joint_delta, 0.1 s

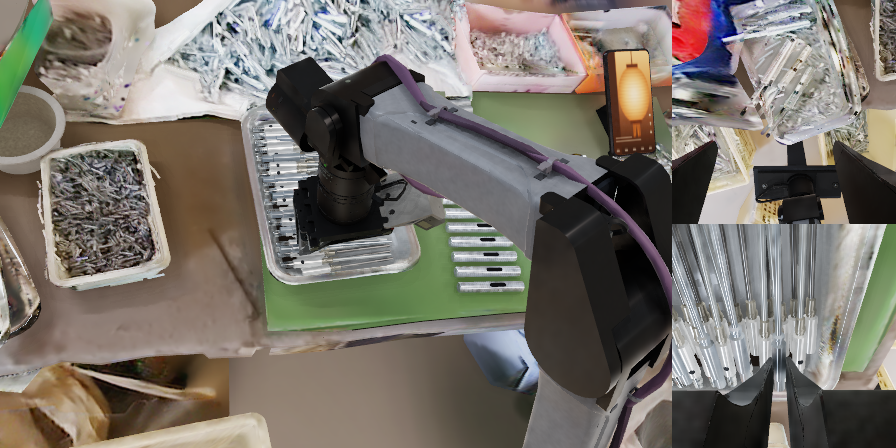R joints 31 114 86 -66 7 116, 311 -108 46, 0 -13 -99, -100 -9 2, 9. L joints 11 86 110 -87 5 10, 278 354 296, 46 -1 -89, -1 -100 0, 87. Camera -3 10 703, 45 -20 -87, -9 -98 18

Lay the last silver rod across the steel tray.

R507505505496525510491 L500500500500500500501
